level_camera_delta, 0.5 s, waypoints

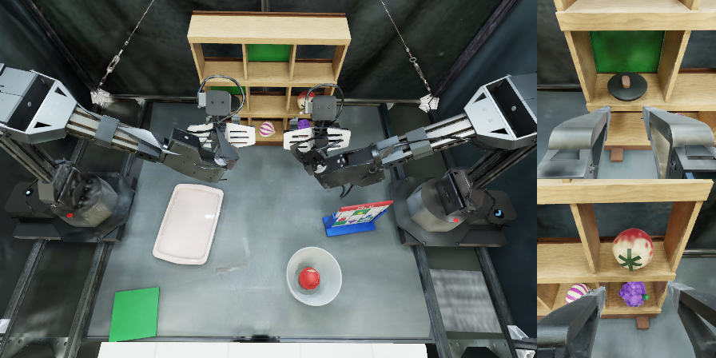R 116 531 443, -3 35 93, 100 -1 4, 58. L -102 534 453, 0 38 93, 100 1 0, 31. Camera 723, 1 89 46, 100 -2 0

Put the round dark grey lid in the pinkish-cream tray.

R502503510505503502501 L502506565500500500499
